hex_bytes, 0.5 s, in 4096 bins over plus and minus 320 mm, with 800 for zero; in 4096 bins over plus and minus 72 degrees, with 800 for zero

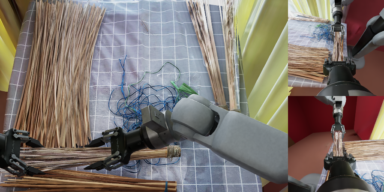R -142 894 268, -87 48 -16, -10 14 98, 51. L -249 884 258, 58 81 -5, 11 -14 -98, 63. Camera 995, 0 90 44, 100 0 0

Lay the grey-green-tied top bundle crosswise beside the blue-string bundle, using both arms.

72982A872800800800E5A7797DE8C6805800801CA2
